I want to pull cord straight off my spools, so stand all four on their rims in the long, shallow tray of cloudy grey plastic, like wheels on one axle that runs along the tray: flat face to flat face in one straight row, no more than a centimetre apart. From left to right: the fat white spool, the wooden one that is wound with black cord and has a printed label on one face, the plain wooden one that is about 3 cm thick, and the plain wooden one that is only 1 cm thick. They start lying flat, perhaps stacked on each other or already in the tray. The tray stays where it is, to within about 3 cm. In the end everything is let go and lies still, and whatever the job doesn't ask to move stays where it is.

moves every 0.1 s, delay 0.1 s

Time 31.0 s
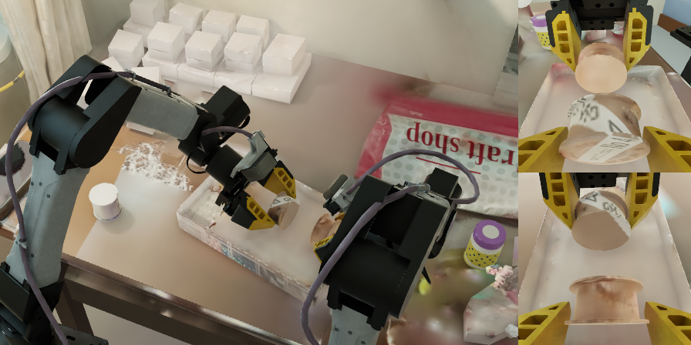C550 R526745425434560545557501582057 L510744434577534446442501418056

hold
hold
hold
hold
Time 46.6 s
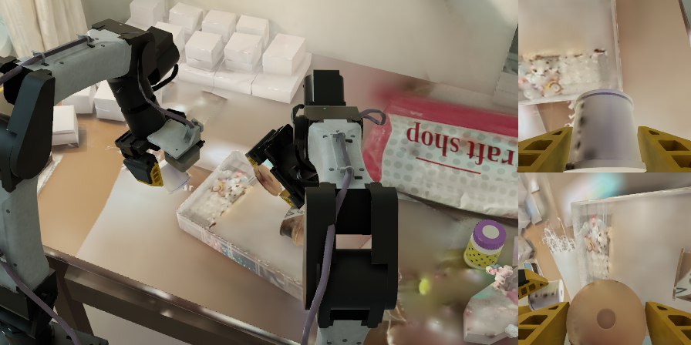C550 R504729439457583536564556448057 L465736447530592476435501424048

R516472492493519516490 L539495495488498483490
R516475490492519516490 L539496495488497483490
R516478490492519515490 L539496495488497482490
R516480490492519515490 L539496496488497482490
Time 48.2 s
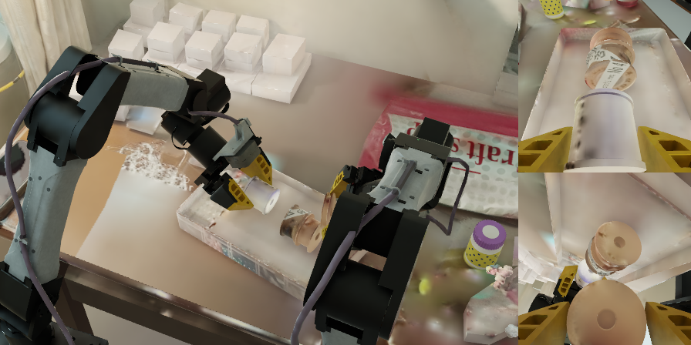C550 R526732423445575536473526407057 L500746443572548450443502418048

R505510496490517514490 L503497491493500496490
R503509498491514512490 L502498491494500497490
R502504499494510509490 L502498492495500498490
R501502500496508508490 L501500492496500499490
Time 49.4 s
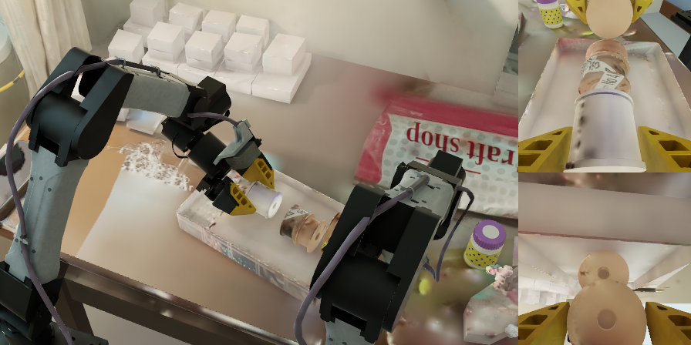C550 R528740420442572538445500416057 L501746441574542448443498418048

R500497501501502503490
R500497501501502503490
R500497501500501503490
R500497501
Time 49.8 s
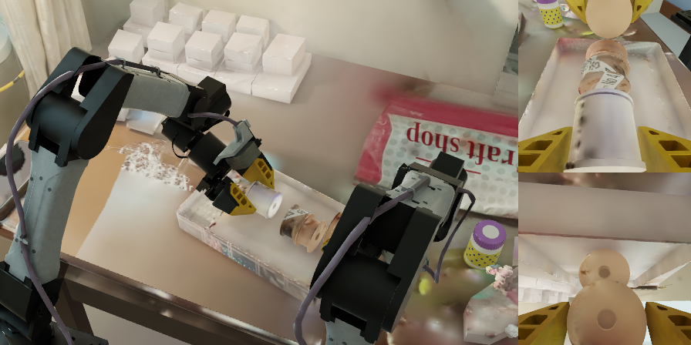C550 R528740420441570539444500417057 L501746441574542448443498418048

R500498501
R501498501
R501498501
R501498501
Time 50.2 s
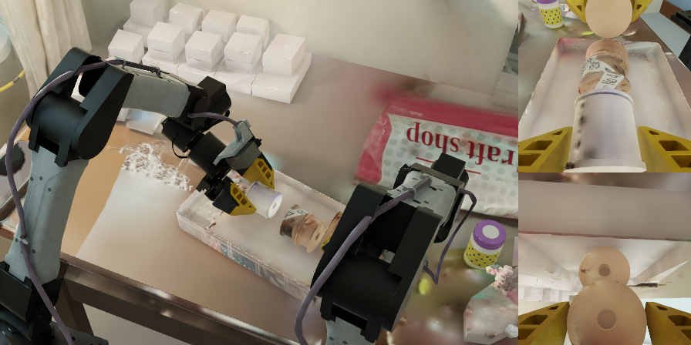C550 R528740421440569540444499417057 L501746441574542448443498418048

R501498501
R501498502
R501498502
R501499502
R501499502
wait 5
R497510502 L504503497
R494518503 L507507495
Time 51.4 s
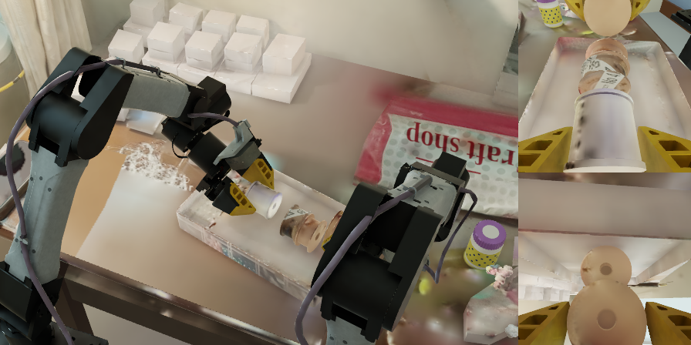C550 R528740421440569540444499417057 L501746441574542448443498418048

R492524501 L508508492
R488526494496501502490 L506507492497500501490
R489521492495501502490 L504505495497500502490
R488517493495501502490 L504504496497499501490
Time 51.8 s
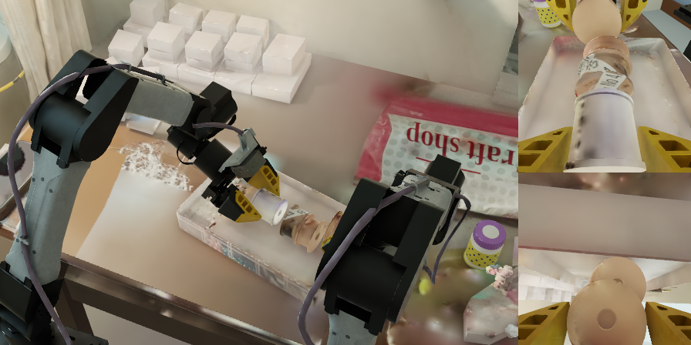C550 R528744424441569543444504417057 L503748439574542448443500418048

R489516494495501502490 L505504497
R488517494495501502490 L504505495497500502490
R489517493495501502490 L504504495497500502490
R489516493495501501490 L504504496
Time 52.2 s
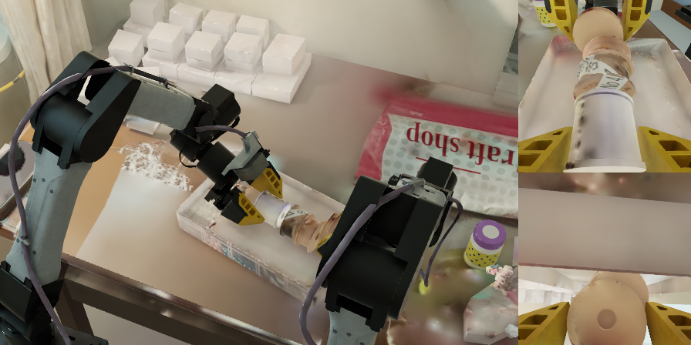C550 R527747425441568543444504417057 L505749438575542448443500418048

R489516493495501501490 L504505496
R490515493495501501490 L503506496
R492514491495501501490 L502505497
R494512491495501501490 L501504498
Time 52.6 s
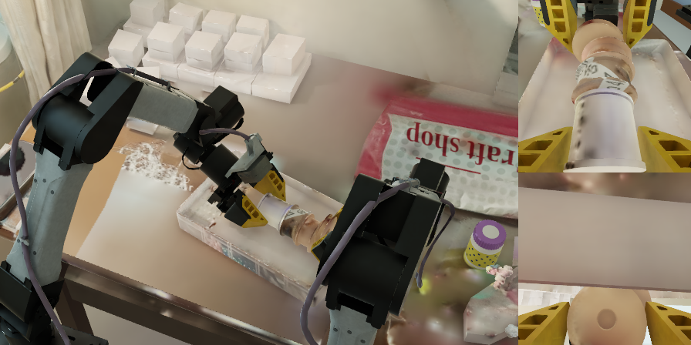C550 R525749426441568543444504417057 L506750438575542448443500418048

R495510491495500501490 L500504498
R495510491495500501490 L500503498
R495509492496500500490 L500503498
R495507492497500500490 L500503499
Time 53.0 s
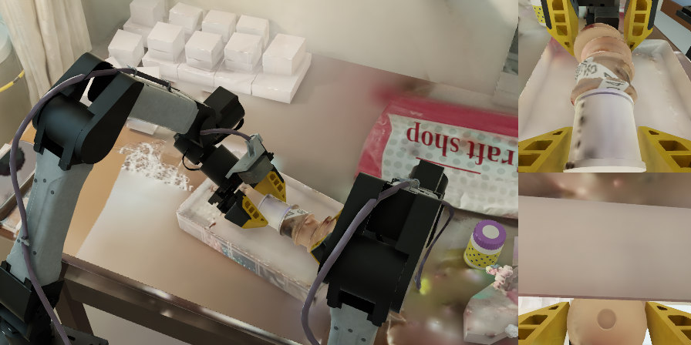C550 R525750426441568542443502418057 L506750437574542448443499418048

R496507492497500500490 L500503499
R498504495 L500503500
R499501498 L500503500
L500502500
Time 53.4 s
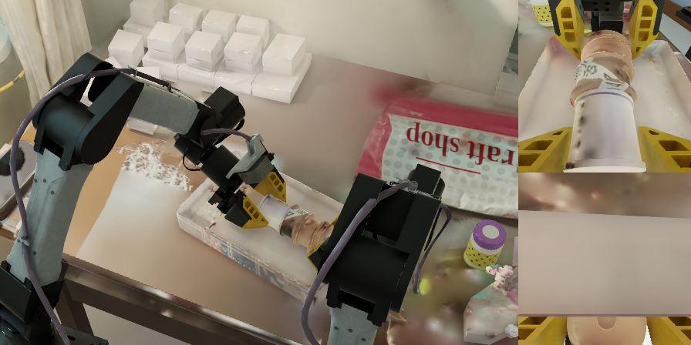C550 R524751424440569541444500417057 L506750437574542448443499418048

L500502500
L500502500
hold
hold
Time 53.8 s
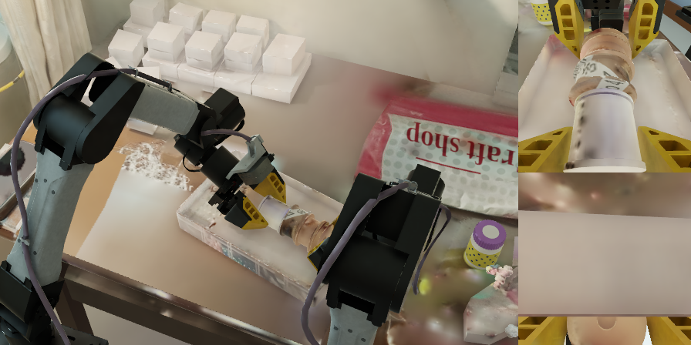C550 R524751424440569541443500418057 L506750437574542448443498418048

hold
hold
R500501499499500500527 L500500500500500500529
R500501499499500500527 L500500500500500500529
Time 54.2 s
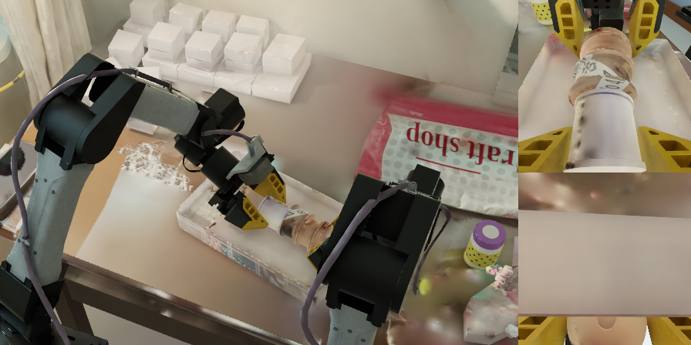C550 R524751424440569541443500418057 L506751437574542448443498418048

R500500500500500500518 L500499500500500500518
R501497503
R501497502
R501497502
R501497503
R501497503
R501489505 L502492501
R501481507 L504484502
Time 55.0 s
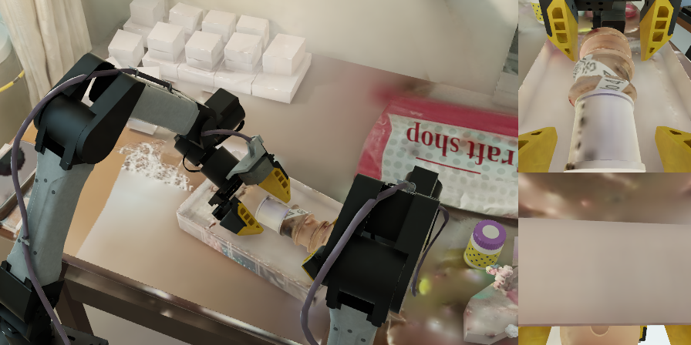C550 R523752423441570540444499417082 L506751437574542448443498418075

R502471509 L504473504
R503462511505500499500 L505462506503500497500
R503460510505500499500 L505457507505500496500
R502462510505500499500 L506452508506500495500
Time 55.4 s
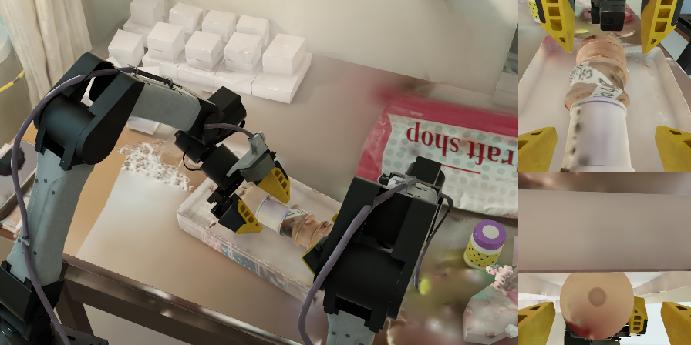C550 R523746423440571538443496418082 L506748436572542445443491418075

R507463505505500499500 L500450511507500494500
R512463500505500499500 L494451513507500495500
R515470499506499498500 L490459515508500494500
R517478501508499497500 L490467518510500492500
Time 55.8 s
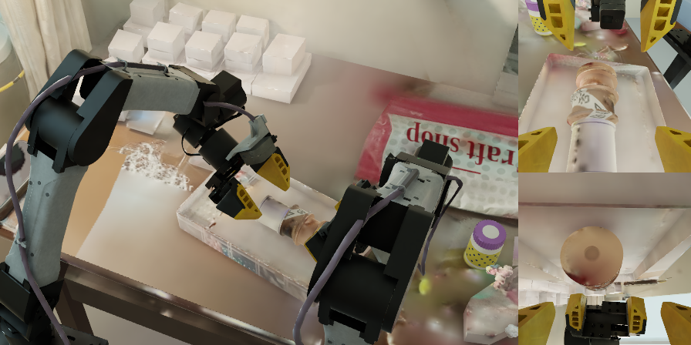C550 R524736421439571536443493418082 L505738436571542444443488419075

R514484501508498498500 L490474517510499492500
R511486500507498498500 L492477515509500493500
R510486501507498498500 L492477513508500494500
R510486502507498498500 L493477514508500493500
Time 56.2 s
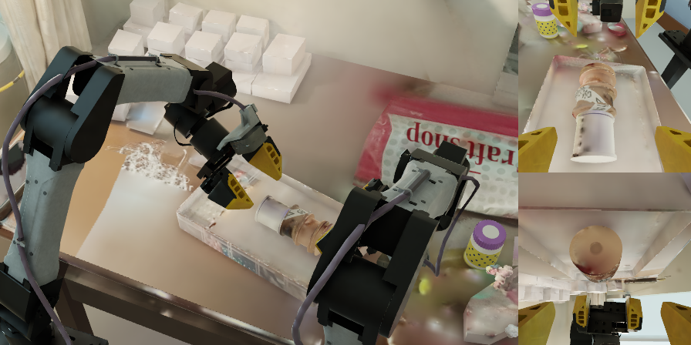C550 R527734420440570537443494418082 L502736438572542444443489419075

R511486502507499498500 L493479514508500494500
R510487502507499498500 L494481513508500494500
R507488503506499498500 L496483512508499494500
R505489505506499498500 L497486510507499495500
